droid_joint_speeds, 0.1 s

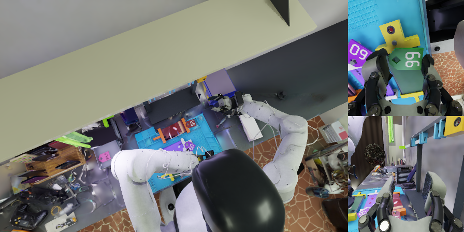R joints -28 -32 -6 -66 -57 -43 -88, 428 -231 221, 25 86 45, 96 -28 0, 54. L joints -32 -95 44 -119 -8 6 -23, 189 -33 61, -6 -23 -97, -97 25 0, 56. Camera 190 89 1228, 24 -11 -96, -41 -91 0

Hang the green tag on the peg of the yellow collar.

[0.00, 0.00, 0.00, 0.00, 0.00, 0.00, 0.00, 0.54, 0.01, 0.01, 0.00, 0.00, 0.02, -0.01, -0.01, 0.64]
